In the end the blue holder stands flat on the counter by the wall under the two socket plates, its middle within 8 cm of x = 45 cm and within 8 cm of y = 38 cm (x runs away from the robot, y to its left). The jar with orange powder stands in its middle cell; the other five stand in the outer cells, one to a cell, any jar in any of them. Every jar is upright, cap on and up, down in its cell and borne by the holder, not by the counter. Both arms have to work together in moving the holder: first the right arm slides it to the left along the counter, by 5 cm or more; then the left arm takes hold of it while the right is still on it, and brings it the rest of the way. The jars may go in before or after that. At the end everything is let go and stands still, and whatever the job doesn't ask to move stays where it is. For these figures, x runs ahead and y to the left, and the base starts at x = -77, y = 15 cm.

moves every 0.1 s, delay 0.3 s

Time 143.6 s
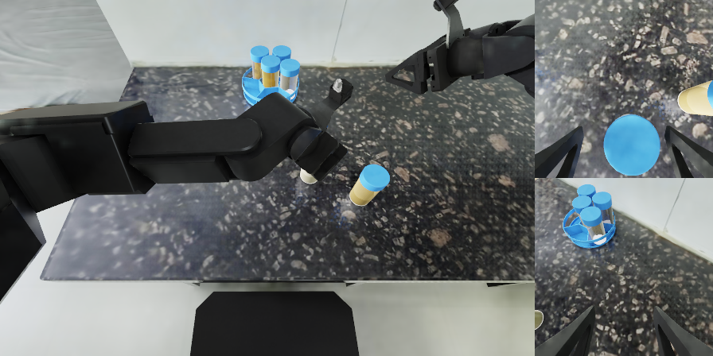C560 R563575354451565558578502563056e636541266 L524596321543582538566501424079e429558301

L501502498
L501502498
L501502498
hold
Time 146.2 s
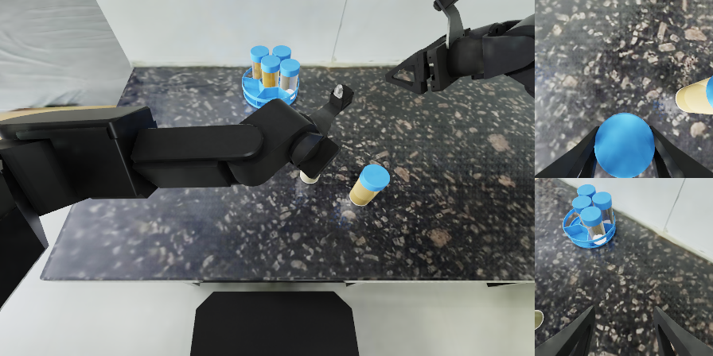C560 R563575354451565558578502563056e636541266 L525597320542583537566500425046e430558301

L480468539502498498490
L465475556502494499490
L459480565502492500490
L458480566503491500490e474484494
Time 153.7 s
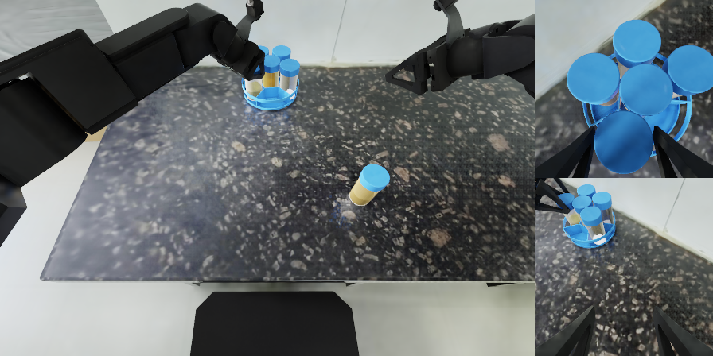C560 R563575354451565558578502563056e636541266 L492595382540580544575500433056e421547302

L507462477503502498500
L523465464505504498500
L540476448504509497500
L543488442503510497500
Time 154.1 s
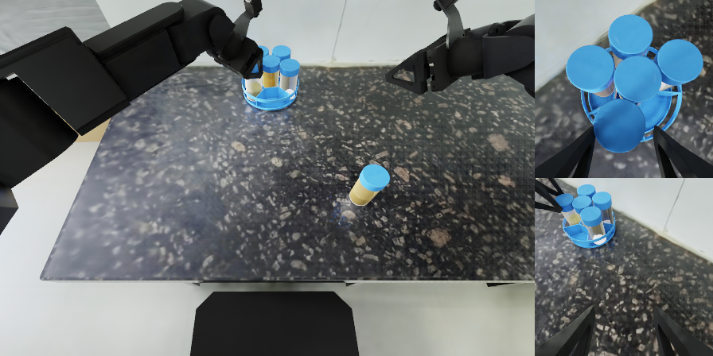C560 R563575354451565558578502563056e636541266 L490589378538581544577498436056e418547301

L542496441502509497500e504526492
L542495441502509497500e509526494
L546493440502509495500
L546488441504510496500
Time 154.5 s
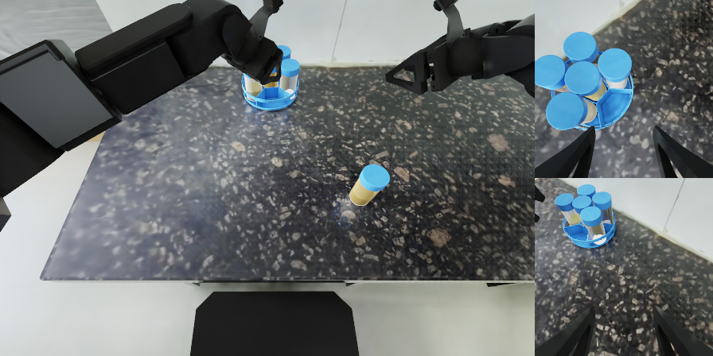C560 R563575354451565558578502563056e636541266 L503584360542579544572501430056e417550299

L544491440503510497500
L543495440502509497500
L544495439501509497500
L543494439501509497500e534520501
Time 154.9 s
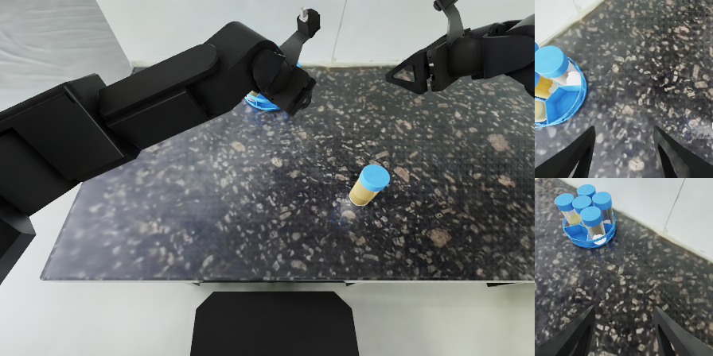C560 R563575354451565558578502563056e636541266 L519582340549575544566500425056e423559298

L541493441502509497500e536519501
L539495441500509496500
L531496452501508498500
L524497463501506498500
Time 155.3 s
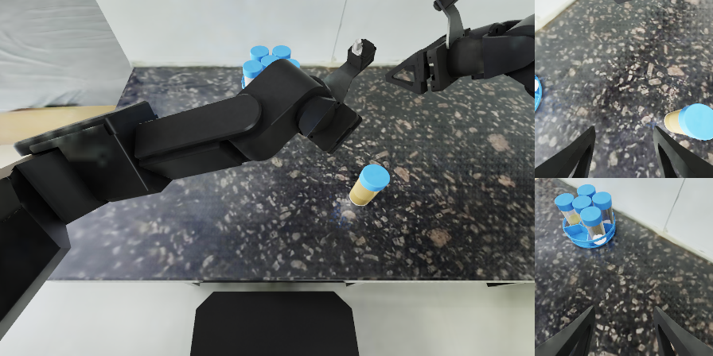C560 R563575354451565558578502563056e636541266 L535581319554573542561501420056e435565299

L515503478500504499500
L510508486500503499500e508500501
L505509495e502497502
L503508498
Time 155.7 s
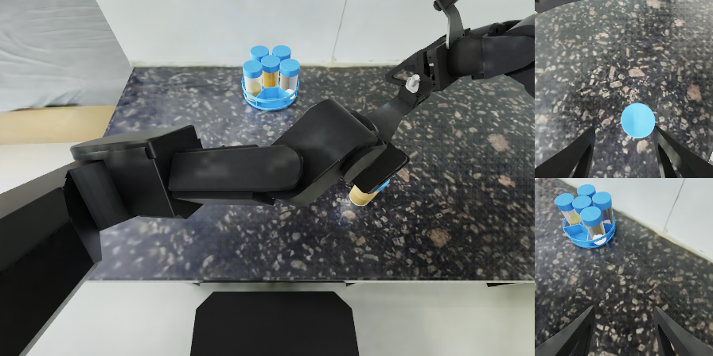C560 R563575354451565558578502563056e636541266 L545581306558572539555501416056e445569300

L501504503
L501505503
L500503501
L500502500
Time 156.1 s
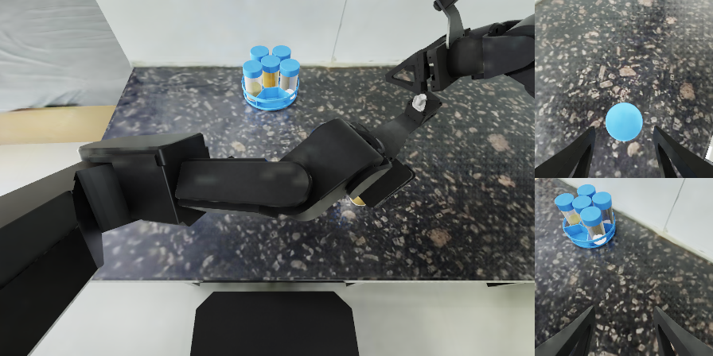C560 R563575354451565558578502563056e636541266 L547584304559571539554500416056e447569299

hold
hold
L500504499499500501524
L501506499499500501524
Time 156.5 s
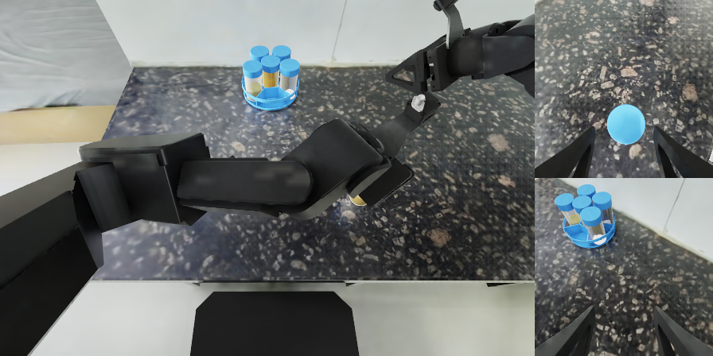C560 R563575354451565558578502563056e636541266 L547585305559570539554501416056e447569299

L503511500499500500513
L505515500
L505520501
L506521502
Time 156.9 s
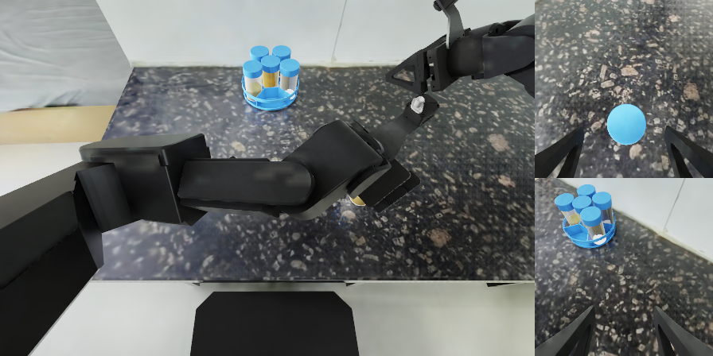C560 R563575354451565558578502563056e636541266 L548586305560570539554501416079e447570299

L504518503
L503515502
L502509501
L502507500
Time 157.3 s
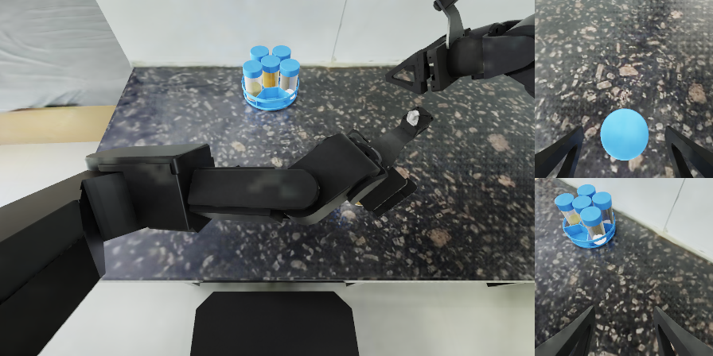C560 R563575354451565558578502563056e636541266 L550593306559571539554500416079e448573297

L502505499
L501505499
L500504499
L500503498
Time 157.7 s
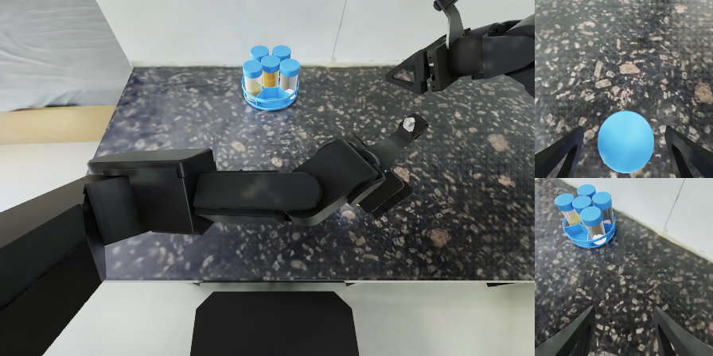C560 R563575354451565558578502563056e636541266 L551596307559571539554501416079e448574296

hold
hold
hold
L500501499499501500460
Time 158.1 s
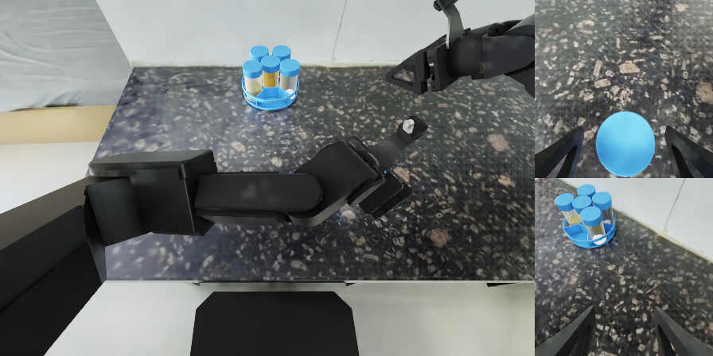C560 R563575354451565558578502563056e636541266 L551596307559571539554501416079e448574296

L500501499500501500460
L499500502500499500460
L499500502500499501460
L499500501500500500460
L499500501501500500460
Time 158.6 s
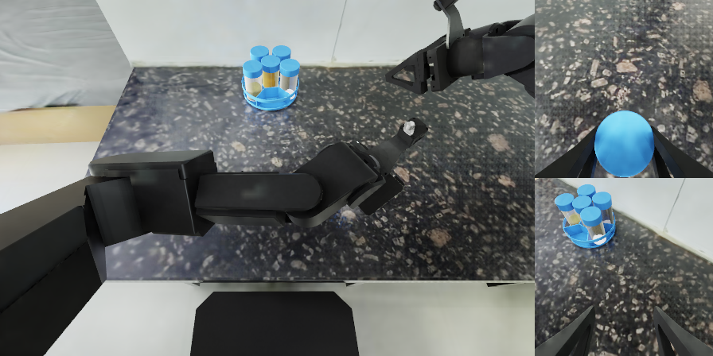C560 R563575354451565558578502563056e636541266 L551597306560571537553500415047e448574296

L498500502
L499500502
L499500502
L499500502
L499500502
L499500502
L499496502
L499493501
L499481502
L498470503
L490463521502496498490
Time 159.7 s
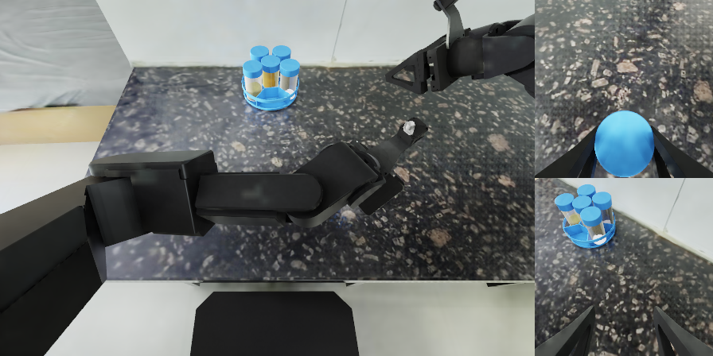C560 R563575354451565558578502563056e636541266 L551597306559571538554500416047e449574297

L483462536503491497490
L474468547504488498490
L468474552503487499490
L465476555502485499490e478486504
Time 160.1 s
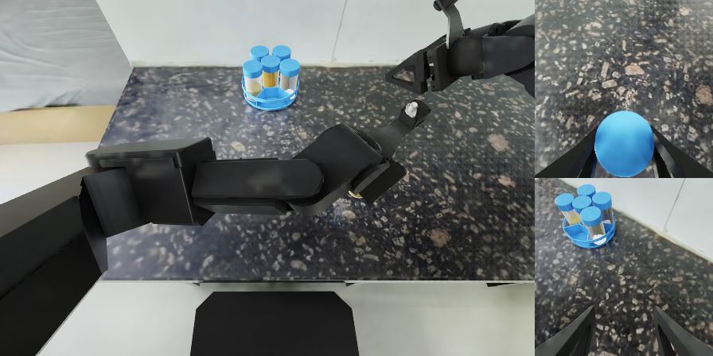C560 R563575354451565558578502563056e636541266 L548588312556572541559500419047e447570299

L466476558503484500490e482486504
L467477557503485500490
L466475558504485500490
L464475558503484499490
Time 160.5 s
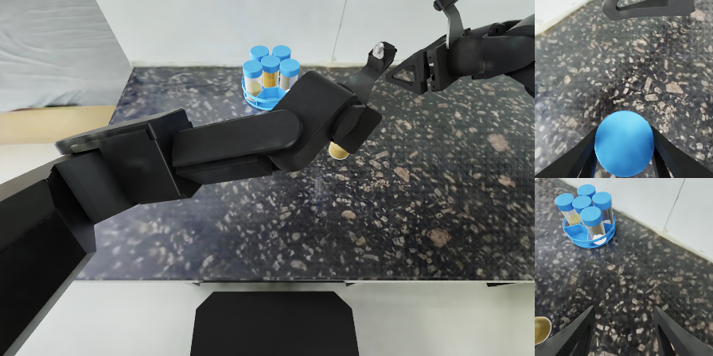C560 R563575354451565558578502563056e636541266 L536581331548571551573500431047e441565301

L465477557502485499490
L469481550503487500490
L472483543503488500490
L482496526502493500490
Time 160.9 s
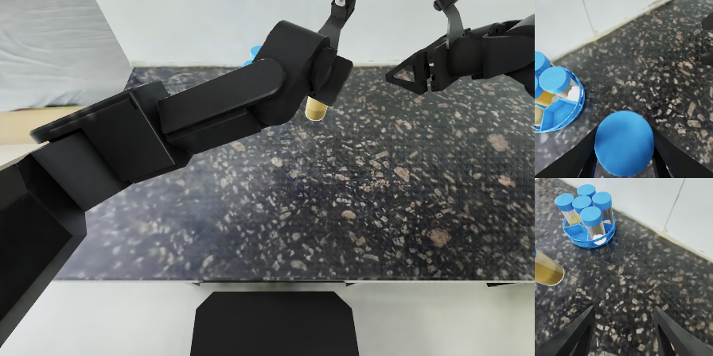C560 R563575354451565558578502563056e636541266 L524575351537570561585502447047e437560303

L489505515501496500490
L493509506
L495510503
L496510501
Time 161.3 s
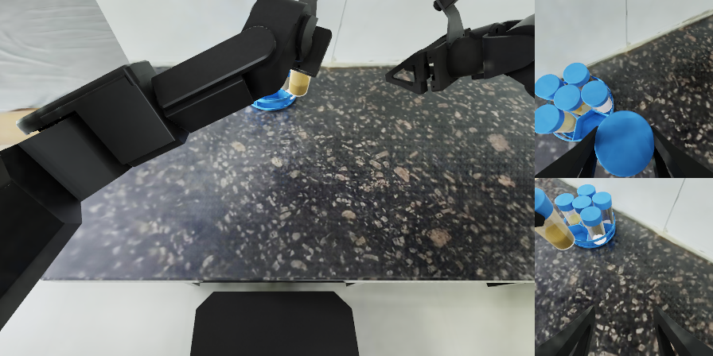C560 R563575354451565558578502563056e636541266 L518573362530568567590504456047e435558304

L496507501
L496502501
L497500501
L496499501
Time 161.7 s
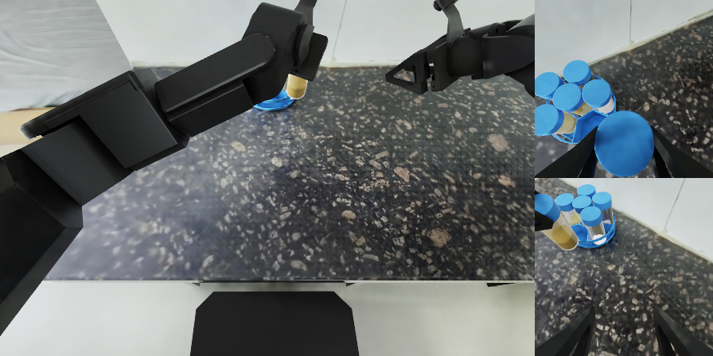C560 R563575354451565558578502563056e636541266 L518577363530568567590503457047e435559303

L496499501
L497499501
L497499501
L497499501
L497500501
L497500501
L496500501
L496500501
L497500501
L497500501
L497500501
L495500503
L492500506
L486502511
L481501516
L475501522
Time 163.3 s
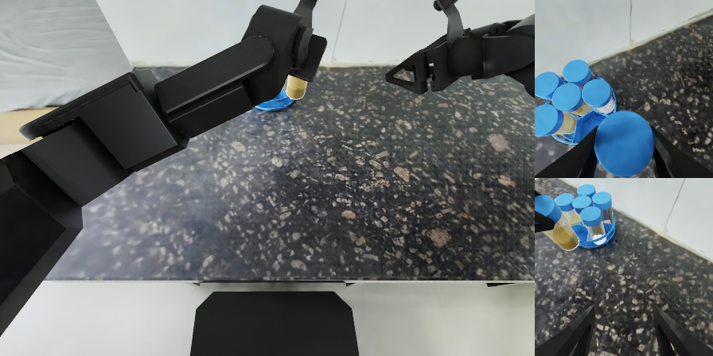C560 R563575354451565558578502563056e636541266 L517577363530568567590504456047e434559303

L472501526
L474503524
L477506520
L488507511
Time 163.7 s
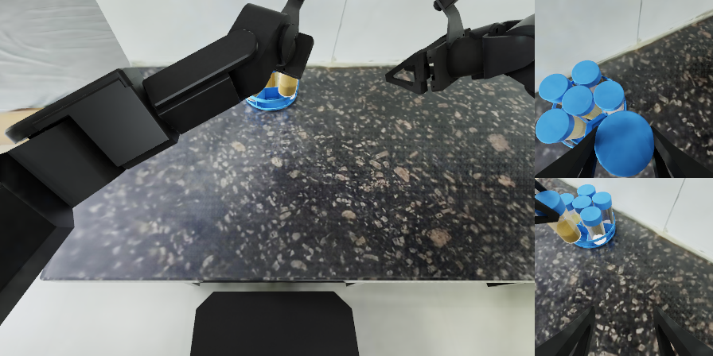C560 R563575354451565558578502563056e636541266 L511580370531569566589503455047e431559302

L493507505
L497508501
L497508500
L497505501
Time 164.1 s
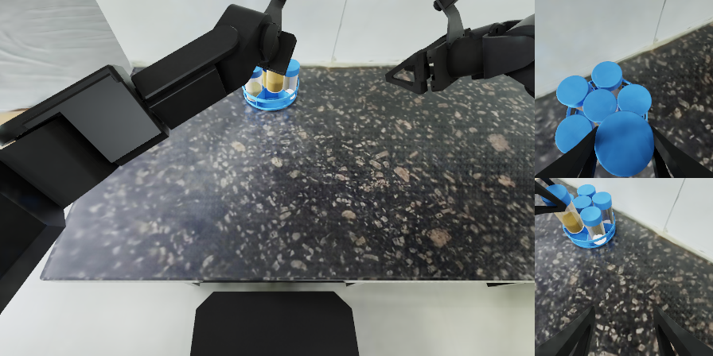C560 R563575354451565558578502563056e636541266 L506582375530568567590504456047e428559301

L498503501
hold
hold
hold
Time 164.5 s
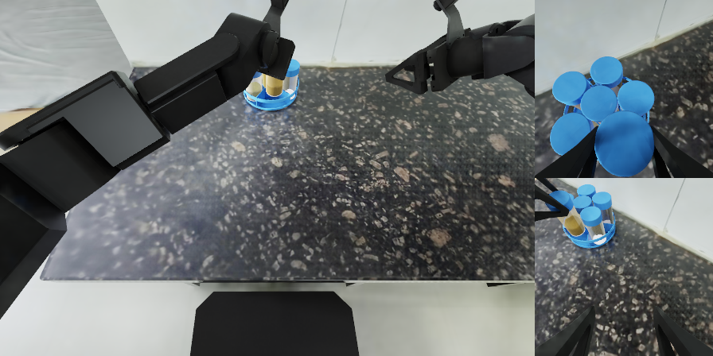C560 R563575354451565558578502563056e636541266 L506585375530568567590504457046e428560300

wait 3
L498501500
L498501500
L498502500
hold
L499502501
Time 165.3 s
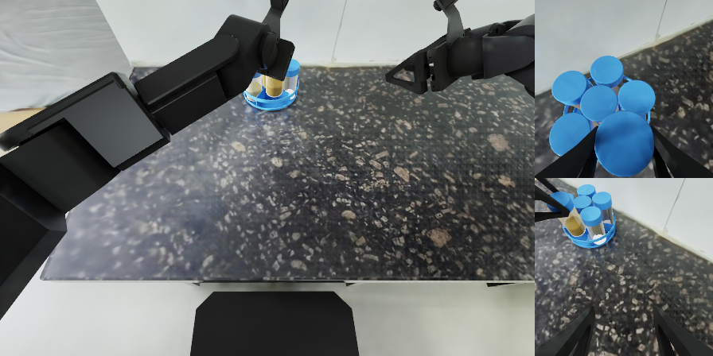C560 R563575354451565558578502563056e636541266 L505586375530568567590504457046e428560300

L499503501
L498504500
L499506500
L499508500
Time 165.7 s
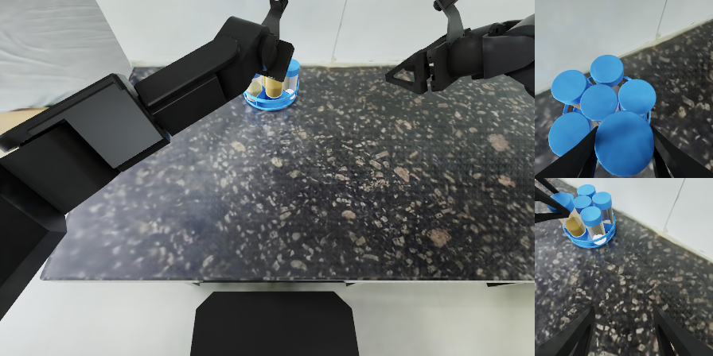C560 R563575354451565558578502563056e636541266 L505586375530568567590504457046e428560300

L499511501
L499513501
L499514501
L500513501
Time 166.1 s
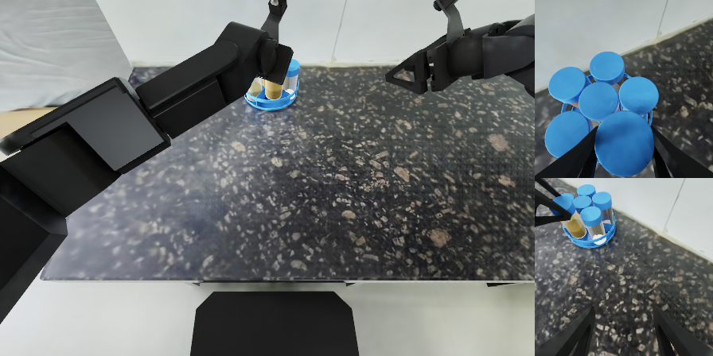C560 R563575354451565558578502563056e636541266 L505589375530568567590503457046e428562299

L501510500
L502507500
L502503500
L502501500
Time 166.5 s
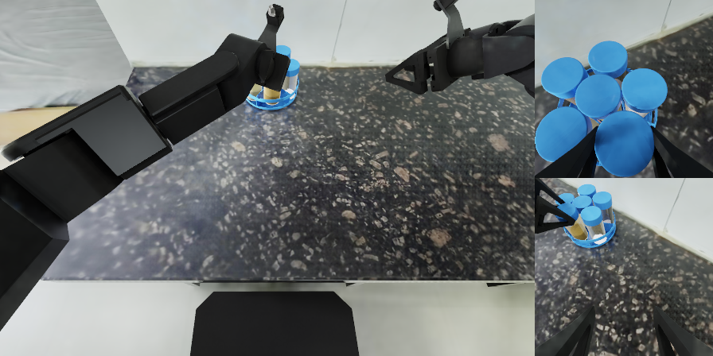C560 R563575354451565558578502563056e636541266 L504593376529568567590503457046e428563298

L502500500
L502500500
L502500500
hold
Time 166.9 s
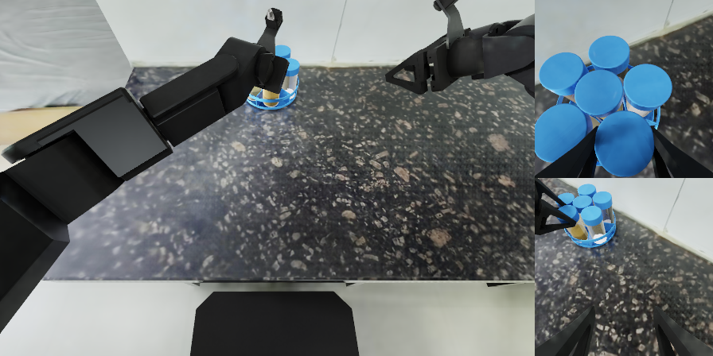C560 R563575354451565558578502563056e636541266 L503595376529568567590504458046e428564298

L502500500
L502500500
L502500499
L502499499
L502499499
L503499499
L503499499
L503499499500501500514
L502499499500501500511
L502499500500500500510
L502499500
L502499500
L502499500
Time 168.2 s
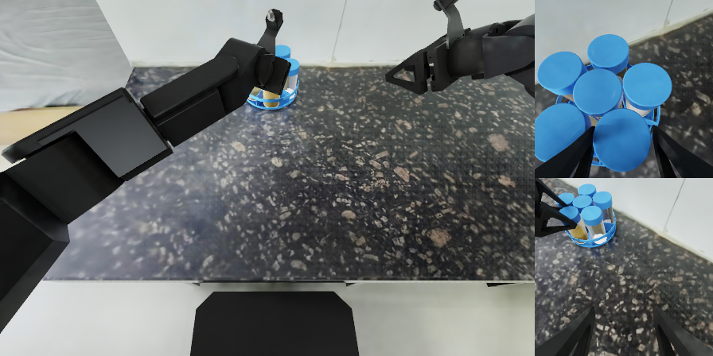C560 R563575354451565558578502563056e636541266 L504595376529568567590504457056e428564298

hold
hold
hold
L499494498
L498489497
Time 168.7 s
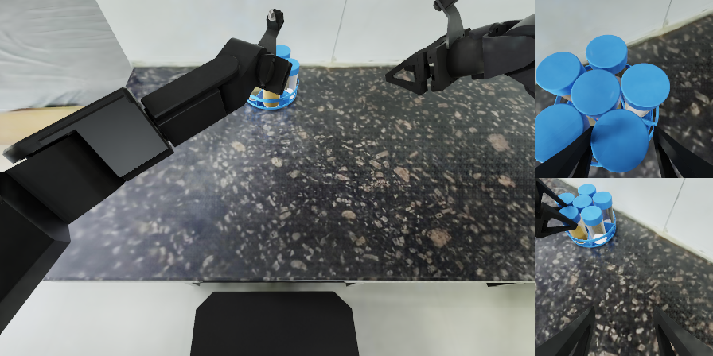C560 R563575354451565558578502563056e636541266 L504595375529568567590503457056e429564298

L497478492
L496466489
L479460486503503499500
L463463483503504499500
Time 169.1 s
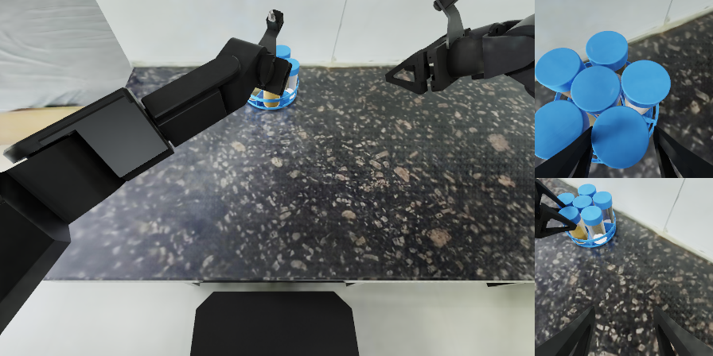C560 R563575354451565558578502563056e636541266 L504594373528571565591502458056e426563297

L448472480502504499500
L446478479502505499500
L452483477500505499500e453496467
L456489478499504500500e460498467
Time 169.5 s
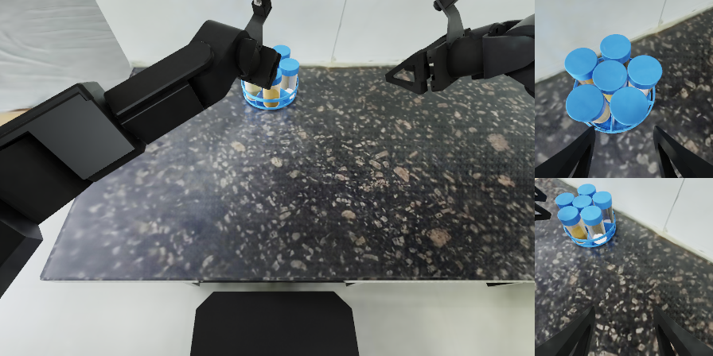C560 R563575354451565558578502563056e636541266 L492583367532570564589503454056e415560293

L468492482500503499500
L473491487501502500500
L482494489
L487495492
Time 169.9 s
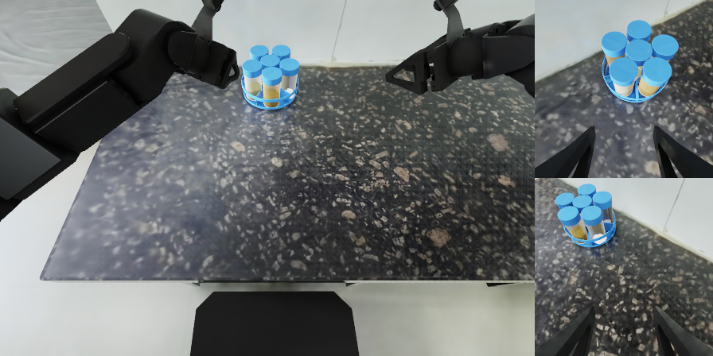C560 R563575354451565558578502563056e636541266 L475579360535571562586502449056e400557283

L494498493
L497498495
L498498496
L498498497
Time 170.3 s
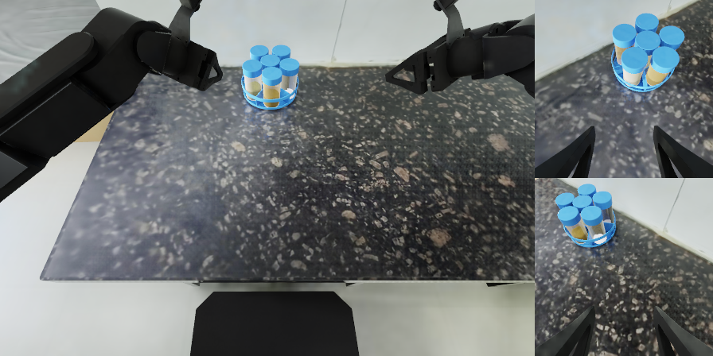C560 R563575354451565558578502563056e636541266 L470578358536571561585502448056e395556279

L498498497
L498499497
L499498497
L499498498
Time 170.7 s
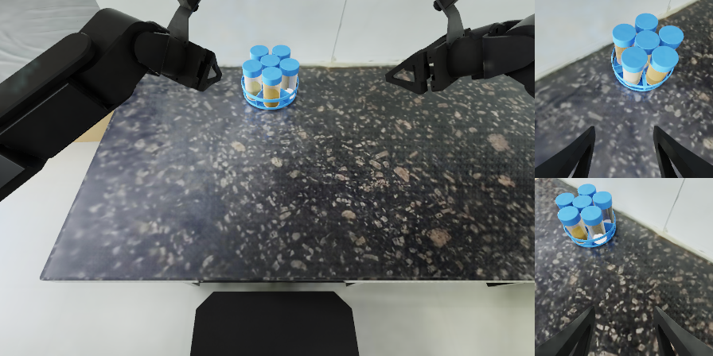C560 R563575354451565558578502563056e636541266 L470578358536570561585502448056e394556278

L498498498
L498499498
L498499498
L498499498
L498499498
L498499498
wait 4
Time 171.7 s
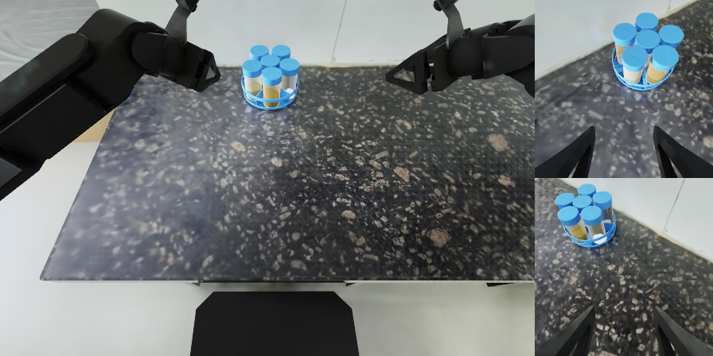C560 R563575354451565558578502563056e636541266 L470578357536570561585502447056e394556278

hold
hold
hold
hold
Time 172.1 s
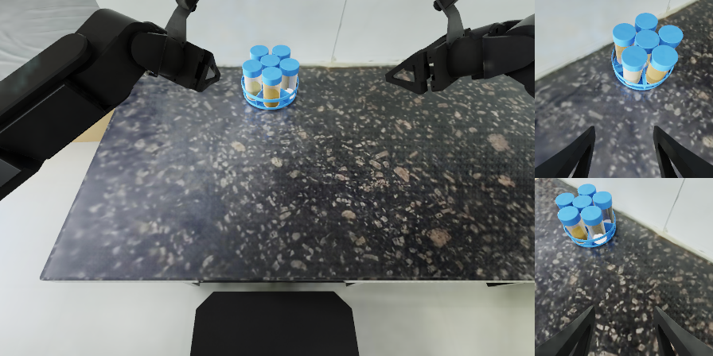C560 R563575354451565558578502563056e636541266 L470578357536570561585502447056e394555278

hold
hold
hold
hold
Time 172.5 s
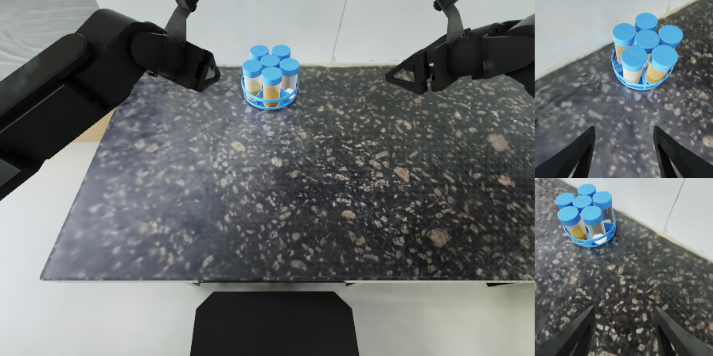C560 R563575354451565558578502563056e636541266 L470578357536570561585502447056e394555278

hold
hold
hold
hold
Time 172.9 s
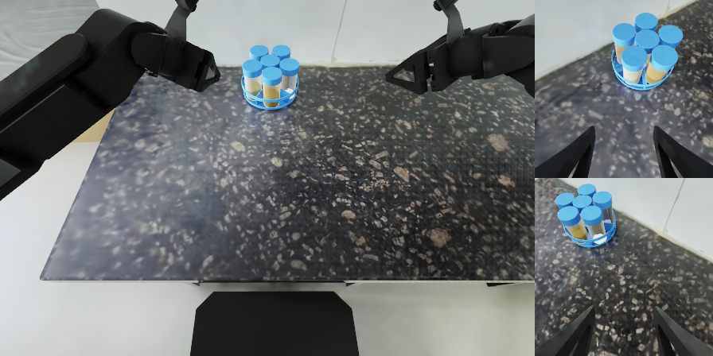C560 R563575354451565558578502563056e636541266 L470578357536570561585502447056e394556278

done
